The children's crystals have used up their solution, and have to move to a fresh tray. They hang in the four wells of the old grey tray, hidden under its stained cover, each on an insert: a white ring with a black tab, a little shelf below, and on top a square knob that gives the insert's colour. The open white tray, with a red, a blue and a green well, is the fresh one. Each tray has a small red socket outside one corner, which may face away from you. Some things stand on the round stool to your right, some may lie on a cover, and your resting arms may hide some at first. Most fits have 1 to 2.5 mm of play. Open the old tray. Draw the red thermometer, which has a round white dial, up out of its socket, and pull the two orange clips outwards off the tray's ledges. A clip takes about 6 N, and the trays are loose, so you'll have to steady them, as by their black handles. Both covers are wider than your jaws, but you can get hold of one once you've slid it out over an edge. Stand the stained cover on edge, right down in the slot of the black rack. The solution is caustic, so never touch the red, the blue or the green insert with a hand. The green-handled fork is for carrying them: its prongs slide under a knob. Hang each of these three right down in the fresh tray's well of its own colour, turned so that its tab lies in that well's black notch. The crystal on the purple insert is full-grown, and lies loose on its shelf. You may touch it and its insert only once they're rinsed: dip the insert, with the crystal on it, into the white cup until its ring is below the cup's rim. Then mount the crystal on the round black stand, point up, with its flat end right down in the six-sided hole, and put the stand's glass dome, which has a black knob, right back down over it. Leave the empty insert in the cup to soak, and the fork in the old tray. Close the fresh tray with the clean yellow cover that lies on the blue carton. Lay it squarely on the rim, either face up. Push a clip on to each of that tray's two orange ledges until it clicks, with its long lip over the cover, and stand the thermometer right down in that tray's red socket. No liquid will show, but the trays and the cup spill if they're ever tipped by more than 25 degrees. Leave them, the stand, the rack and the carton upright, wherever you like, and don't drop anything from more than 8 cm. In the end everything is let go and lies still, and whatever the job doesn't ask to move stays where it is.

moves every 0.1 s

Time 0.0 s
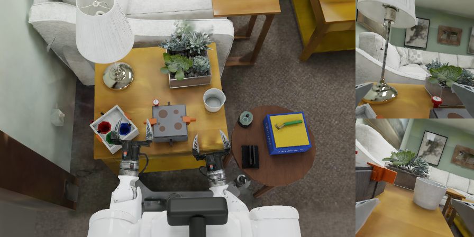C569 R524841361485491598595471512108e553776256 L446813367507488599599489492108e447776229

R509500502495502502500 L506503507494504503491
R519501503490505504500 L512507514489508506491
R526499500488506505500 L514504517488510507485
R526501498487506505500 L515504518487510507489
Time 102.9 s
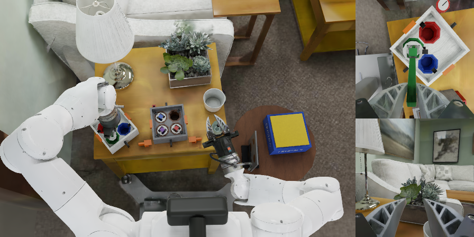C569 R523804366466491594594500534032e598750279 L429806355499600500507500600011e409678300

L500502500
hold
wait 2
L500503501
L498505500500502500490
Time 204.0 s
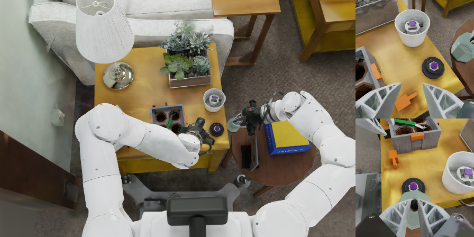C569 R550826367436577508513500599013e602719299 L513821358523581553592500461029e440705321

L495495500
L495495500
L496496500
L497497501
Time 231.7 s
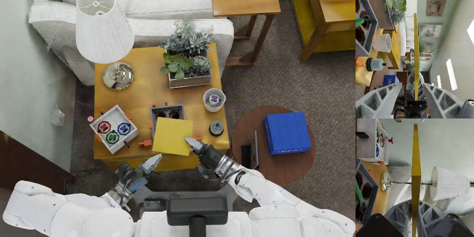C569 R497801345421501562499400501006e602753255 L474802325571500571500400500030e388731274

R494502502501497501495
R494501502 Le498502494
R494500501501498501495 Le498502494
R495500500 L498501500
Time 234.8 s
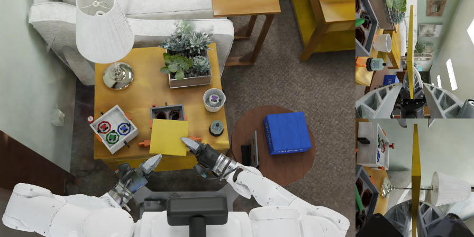C569 R494803346418499558501400500006e599755257 L474803325571500571500400500030e388731273

L512501511
L514500513
L511500511
L509500509
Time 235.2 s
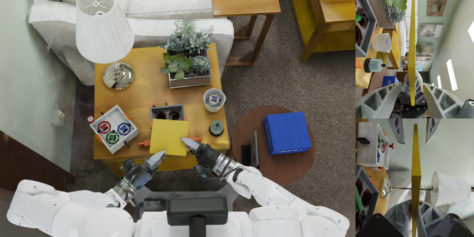C569 R494803346418499558501400500006e599755257 L479803329571500571500400501030e389733275

L508500508
L506499506
L505499506
L506499507
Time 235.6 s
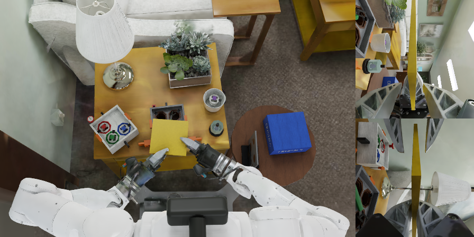C569 R494803346418499558501400500006e599755257 L480803331571500571500400500030e390734276

L507499507
L505499505
L502499503
L501500502
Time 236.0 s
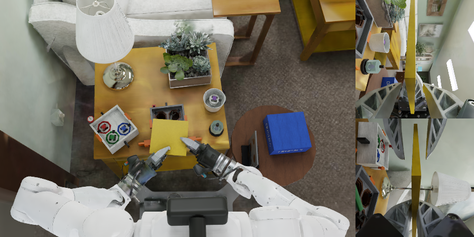C569 R494803346418499558501400500006e599755257 L482803333571500571500400500030e391734277

L501500502500500500470
L501500502500500500470
L501500501500500500484
L501500501500500500495
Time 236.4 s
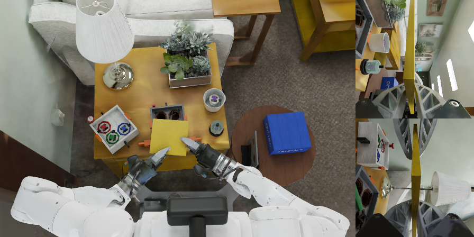C569 R494803346418499558501400500006e599755257 L482803333571500571500400500006e391734277

L501500501500500500495
L501500501500500500495
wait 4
R500500499500500500525
R500500499500500500525
R500501499499500499518
R501503500
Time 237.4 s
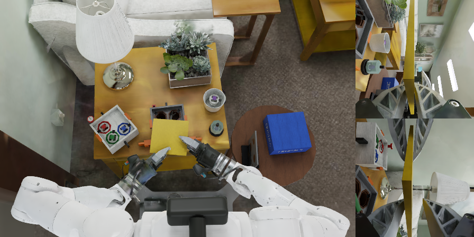C569 R493802346418499558501400499029e599755257 L482804333571500571500400501006e391734277

R502504500
R503504500
R503504501
R502504501
R502504500
R502504500
R502504500
R502504501
R502504501
R502504500
R502504500
R502503500
R502503500
R502503500
R502503500
R502503500
R502503500
R501502501
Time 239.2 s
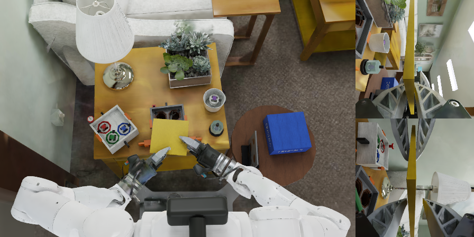C569 R494802346418500558500400500030e600755257 L482803333571500571500400500006e391735277

hold
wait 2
R510501493 L495502500503494502495
R521501486 L490504500505487503495
R526502481 L489508497505484503495
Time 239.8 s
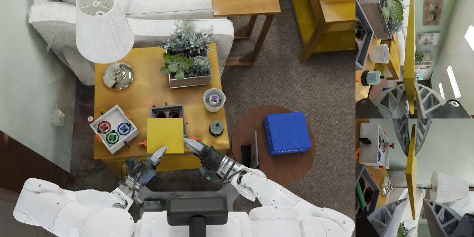C569 R499802343419500558500400500030e602752256 L479804334561498579504400494006e392738276

R526502480 L489510497505483503495
R516502487 L488511498505484503495
R506502494 L488511498504485503495e508526477
L487511499503486503495e507523473
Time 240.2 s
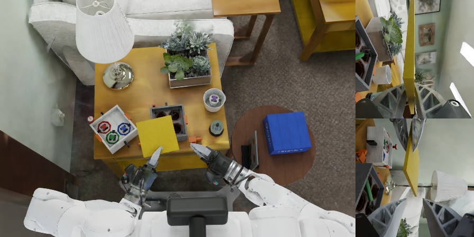C569 R504803339419501558500400500030e605749253 L473806335542493590511401487006e396747270

L484512500502486502495
L484511501502487501495
L485511502502489501495
L485511503501490500495e507514479
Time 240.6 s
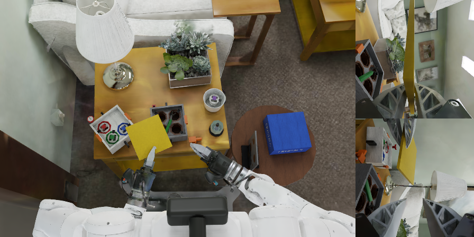C569 R504803339418500558500400500030e605749253 L467809336526490596515402486006e399754264

L484510504500491500495e506512477
L482511505499492499495
L482511505499493499495
L481511508498495498495
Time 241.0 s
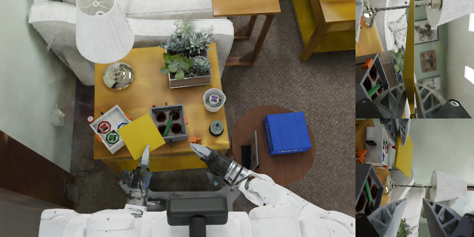C569 R504803338418500558500400500030e605749253 L460813339516490598515402488006e401757258

L481511509498496497495e501503487
L475513513497495496495e500502485
L468516515496494495495
L475513511497496496495
